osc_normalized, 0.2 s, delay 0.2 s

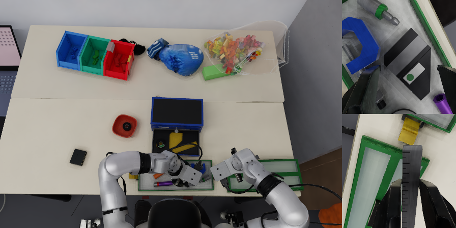R 232 -204 107, 2 0 -100, 91 41 2, 16. L 204 -46 41, -18 -40 -90, -90 45 -2, 55. Camera 63 20 1018, 37 0 -93, 3 -100 2

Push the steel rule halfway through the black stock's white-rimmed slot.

[0.000, 0.000, 0.000, 0.000, 0.000, 0.000, 1.00, 0.002, 0.000, -0.005, -0.001, -0.002, 0.000, -0.36]
